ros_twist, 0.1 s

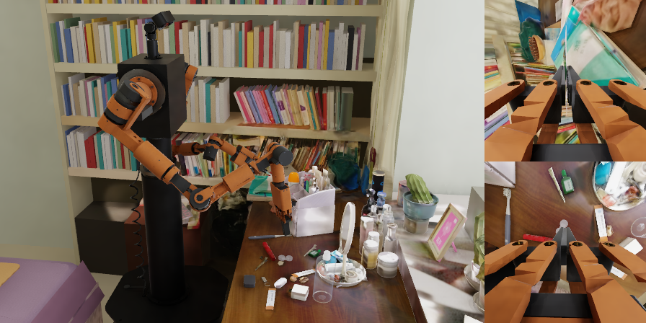R 519 -215 129, 15 8 -98, 48 -88 0, 0. L 400 343 147, 63 50 -60, -46 -38 -80, 2. Camera 525 -1773 964, -10 93 -34, 99 11 0

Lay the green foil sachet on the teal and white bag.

right_twist: {linear: {x: 0.000, y: 0.000, z: 0.000}, angular: {x: 0.00, y: 0.00, z: 0.00}}
right_gripper: {position: 0.000}
left_twist: {linear: {x: 0.053, y: 0.132, z: -0.090}, angular: {x: 0.15, y: -0.21, z: 0.33}}
left_gripper: {position: 0.000}
